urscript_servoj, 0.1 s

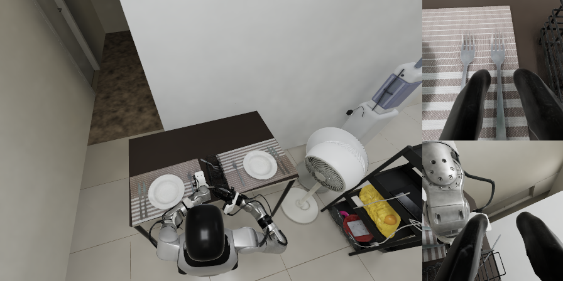R joints 3 -52 10 -24 -8 -34 15, 238 -57 220, 49 86 10, 33 -29 90, 28. L joints -46 10 -54 21 -74 12 69, 382 26 55, 79 16 -59, 19 -98 -1, 21. Camera -123 -26 1061, 62 -4 -79, -9 -100 -3
servoj([0.0482, -0.9138, 0.1717, -0.4216, -0.1480, -0.5891, 0.2590]) # right
rq_move(152) # right
servoj([-0.8093, 0.1791, -0.9476, 0.3593, -1.2909, 0.2052, 1.2113]) # left
rq_move(177) # left

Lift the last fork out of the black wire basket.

rq_move(149) # right
servoj([-0.7816, 0.1995, -0.9098, 0.2524, -1.2497, 0.2265, 1.2479]) # left
rq_move(175) # left
